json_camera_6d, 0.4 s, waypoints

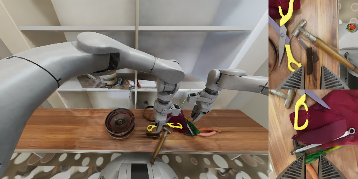R 440 212 608, 0 84 55, 25 -53 81, 29. L 152 256 550, 0 83 55, -5 55 -83, 35. Base. Camera 633, 0 -84 -55
{"right": {"position": [0.440, 0.212, 0.608], "rotation": [-0.968, -0.142, 0.209, 0.253, -0.530, 0.809], "gripper": 0.029}, "left": {"position": [0.152, 0.256, 0.550], "rotation": [0.999, 0.024, -0.043, -0.049, 0.550, -0.833], "gripper": 0.035}, "base": [0.000, 0.000, 0.000]}

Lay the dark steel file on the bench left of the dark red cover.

{"right": {"position": [0.440, 0.212, 0.608], "rotation": [-0.967, -0.142, 0.210, 0.253, -0.531, 0.809], "gripper": 0.030}, "left": {"position": [0.151, 0.256, 0.550], "rotation": [0.999, 0.025, -0.042, -0.049, 0.550, -0.833], "gripper": 0.035}, "base": [0.010, -0.001, 0.000]}
